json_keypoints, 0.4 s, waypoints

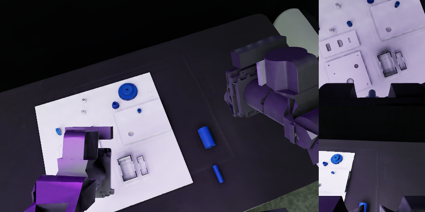R 339 -248 230, 76 1 -65, 1 -100 0, 28. L 299 101 114, 34 -16 -93, -39 -92 2, 13. Camera 157 10 761, 39 -16 -91, -40 -92 -1
{"right": {"points": [247.9, -249.1, 307.9, 339.3, -224.2, 230.5, 339.6, -272.2, 230.3]}, "left": {"points": [258.6, 120.5, 225.2, 292.9, 85.9, 114.3, 305.8, 116.1, 113.7]}}

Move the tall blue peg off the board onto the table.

{"right": {"points": [247.8, -249.1, 307.8, 339.3, -224.3, 230.4, 339.6, -272.2, 230.2]}, "left": {"points": [175.5, 196.6, 206.2, 219.4, 173.6, 96.4, 224.7, 192.9, 96.3]}}
